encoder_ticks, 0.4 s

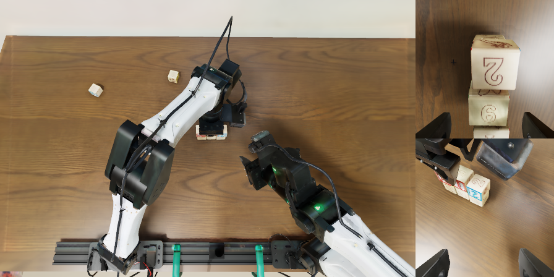R joints 34 56 27 -12 3 3, 254 -91 138, 66 38 -65, 50 -87 0, 54. L joints -33 127 106 -69 0 57, 363 19 74, 0 0 -100, -100 -3 0, 54. Camera 68 33 790, 34 -1 -94, 0 -100 1
2437,2682,2355,1914,2079,2078,54,1668,3493,3250,1263,2052,2692,54

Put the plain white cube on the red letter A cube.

2437,2682,2355,1914,2079,2078,54,1897,3384,3190,1284,2130,2702,60
